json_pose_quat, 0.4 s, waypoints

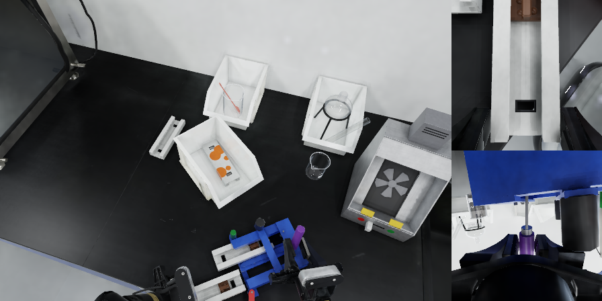R 399 -107 96, 87 47 -14, -46 88 10, 18. L 216 98 25, 29 -37 -88, -79 -61 0, 47. Camera 171 -8 790, 51 16 -84, 30 -95 1
{"right": {"position": [0.399, -0.107, 0.096], "rotation": [0.625, -0.146, 0.742, 0.192], "gripper": 0.018}, "left": {"position": [0.216, 0.098, 0.025], "rotation": [0.106, 0.870, -0.428, 0.220], "gripper": 0.047}}

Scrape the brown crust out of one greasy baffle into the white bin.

{"right": {"position": [0.403, -0.107, 0.107], "rotation": [0.641, -0.141, 0.729, 0.195], "gripper": 0.000}, "left": {"position": [0.210, 0.105, 0.022], "rotation": [0.107, 0.874, -0.423, 0.214], "gripper": 0.004}}
